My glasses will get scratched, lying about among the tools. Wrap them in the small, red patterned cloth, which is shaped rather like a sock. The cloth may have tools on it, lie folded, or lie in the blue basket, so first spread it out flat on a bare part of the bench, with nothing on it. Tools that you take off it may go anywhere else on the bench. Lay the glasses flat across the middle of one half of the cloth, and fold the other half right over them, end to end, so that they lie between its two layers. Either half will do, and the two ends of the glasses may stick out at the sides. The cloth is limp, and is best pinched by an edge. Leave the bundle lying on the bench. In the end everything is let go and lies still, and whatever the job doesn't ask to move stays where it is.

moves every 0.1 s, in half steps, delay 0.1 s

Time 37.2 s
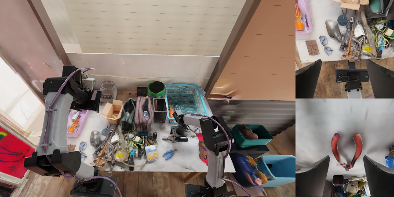C547 R552720356500600499504499400065 L429633351502588547600501494087

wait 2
R500488504504500500500
R498476510508500503500
R501448520516500505500
R505422531524500508500
R553432531521500505491
R603458525510500502491
R644486516501498497486
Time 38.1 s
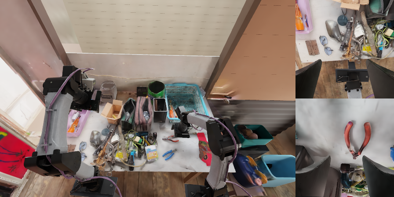C547 R558709363498599510501510401057 L429633351502588547600501494087

R651494508496494497490
R646492507497488499486
R641490514498486501491
R629492518500486500488
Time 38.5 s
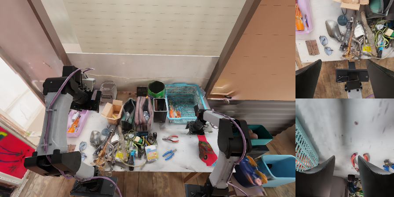C547 R586707366500600510498510401039 L429633351502588547600501494087

R617502513496486502492
R593508505495486503491
R578508506496488505495
R552508504497488504495
